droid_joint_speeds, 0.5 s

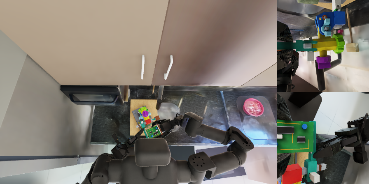R joints -58 -73 74 -144 -28 29 51, 229 -67 209, -20 60 -77, 91 40 7, 70. L joints 47 36 -17 -133 90 8 -18, 243 12 209, 68 -73 1, -6 -4 100, 16. Camera 77 58 1347, 39 -1 -92, 0 -100 1

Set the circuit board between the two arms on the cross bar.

[-0.10, 0.12, 0.03, -0.15, 0.10, 0.39, 0.03, 0.70, 0.00, 0.00, 0.00, 0.00, 0.00, 0.00, 0.00, 1.00]
